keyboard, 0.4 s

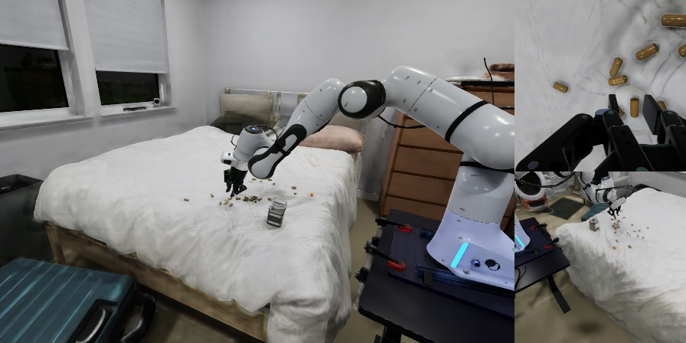R -103 496 1059, -28 91 32, 66 42 -62, 30. Camera 564, 1 35 94, 100 -4 0

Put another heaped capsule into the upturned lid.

> a1 f4 w21 i3 l4 x1
